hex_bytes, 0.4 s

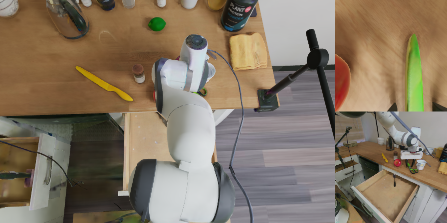R 96 903 408, -2 100 0, 68 2 74, 43. Camera 1456, 2 95 30, 100 -2 0

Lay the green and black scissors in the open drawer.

8087FE7FF7FB7F580A735
